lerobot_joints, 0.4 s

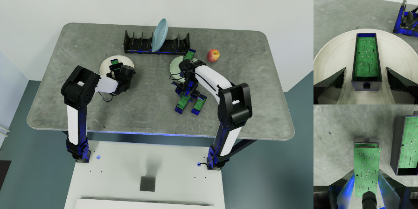R joints 24 103 76 -60 -2 52, 302 -163 68, -2 4 -100, -48 -88 -3, 35. L joints -25 117 58 19 -43 -30, 472 207 37, 78 37 -50, 42 -91 0, 63. Camera -187 -29 920, 47 1 -89, 5 -100 2
{"right_j1.pos": 24.3, "right_j2.pos": 103.0, "right_j3.pos": 75.6, "right_j4.pos": -60.4, "right_j5.pos": -2.4, "right_j6.pos": 52.1, "right_grip.pos": 40, "left_j1.pos": -25.4, "left_j2.pos": 117.3, "left_j3.pos": 58.0, "left_j4.pos": 19.4, "left_j5.pos": -42.6, "left_j6.pos": -29.5, "left_grip.pos": 72}

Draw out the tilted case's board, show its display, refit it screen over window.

{"right_j1.pos": 25.5, "right_j2.pos": 106.1, "right_j3.pos": 77.7, "right_j4.pos": -63.1, "right_j5.pos": -0.1, "right_j6.pos": 53.3, "right_grip.pos": 0, "left_j1.pos": -25.5, "left_j2.pos": 117.8, "left_j3.pos": 58.1, "left_j4.pos": 19.9, "left_j5.pos": -42.1, "left_j6.pos": -28.9, "left_grip.pos": 73}
